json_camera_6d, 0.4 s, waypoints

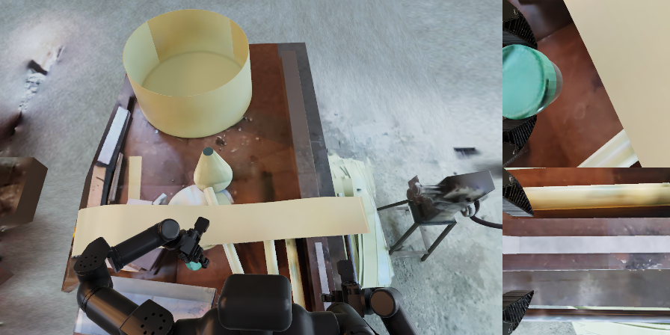R 330 508 1161, -1 36 93, 100 -3 2, 85. L -240 402 1262, -4 54 84, 93 33 -17, 77. Camera 1440, 1 -47 -88
{"right": {"position": [0.330, 0.508, 1.161], "rotation": [-0.039, -0.934, 0.356, 0.999, -0.034, 0.021], "gripper": 0.085}, "left": {"position": [-0.240, 0.402, 1.262], "rotation": [0.367, -0.771, 0.520, 0.929, 0.330, -0.166], "gripper": 0.077}}

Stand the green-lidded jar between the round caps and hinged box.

{"right": {"position": [0.330, 0.508, 1.161], "rotation": [-0.039, -0.934, 0.356, 0.999, -0.034, 0.022], "gripper": 0.085}, "left": {"position": [-0.230, 0.426, 1.302], "rotation": [0.376, -0.764, 0.524, 0.925, 0.340, -0.168], "gripper": 0.064}}
